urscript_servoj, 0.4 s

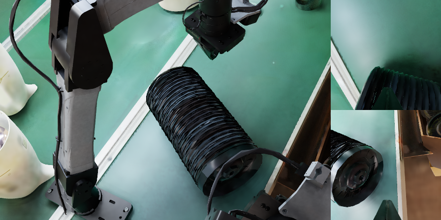R joints 93 106 89 -51 43 97, 93 25 170, 67 31 -67, -4 -89 -45, 0. L joints -27 117 111 -86 -11 -6, 357 254 145, 7 18 -98, -35 -92 -20, 0. Camera -114 -41 706, 43 45 -78, 48 -85 -22
servoj([1.6235, 1.8532, 1.5505, -0.8827, 0.7589, 1.6939]) # right
rq_move(255) # right
servoj([-0.4720, 2.0441, 1.9448, -1.4958, -0.1922, -0.1090]) # left
rq_move(255) # left

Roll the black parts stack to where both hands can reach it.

servoj([1.6643, 2.0517, 1.7483, -0.8154, 0.8510, 1.7633]) # right
servoj([-0.4960, 2.1229, 1.9688, -1.4983, -0.2108, -0.1140]) # left
